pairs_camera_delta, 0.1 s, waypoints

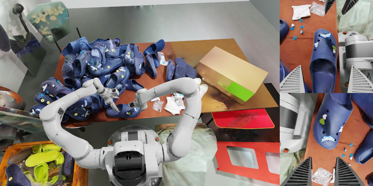R 11 117 1282, -1 28 96, -32 -91 26, 62. L -189 102 1285, 38 50 78, 9 82 -56, 118. Camera 1298, -1 -55 -84

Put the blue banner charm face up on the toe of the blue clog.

R: position x=+7 y=+0 z=-7 rotation rx=-0.5 ry=+0.2 rz=+0.5 grip=-1 | L: position x=+0 y=-6 z=-19 rotation rx=-0.5 ry=+0.3 rz=-0.1 grip=+2
